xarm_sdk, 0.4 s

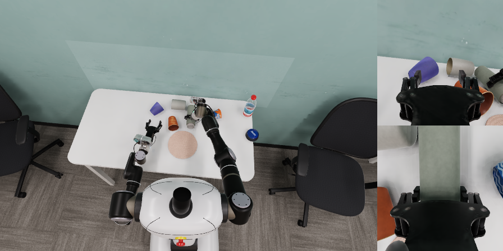R 633 -41 36, 33 21 -92, -6 -97 -24, 60. L 561 195 110, 97 -23 -6, -22 -96 18, 67. Camera -128 -26 1337, 48 0 -88, 1 -100 0
right.set_servo_cartesian([633.0, -41.1, 36.2, -165.3, -17.7, -8.3])
right.set_gripper_position(771)
left.set_servo_cartesian([561.3, 194.6, 109.7, 107.4, -79.3, 59.3])
left.set_gripper_position(850)

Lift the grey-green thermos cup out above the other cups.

right.set_servo_cartesian([631.6, -40.6, 51.6, -165.2, -17.8, -8.3])
right.set_gripper_position(250)
left.set_servo_cartesian([561.3, 190.9, 120.1, 114.4, -77.8, 49.8])
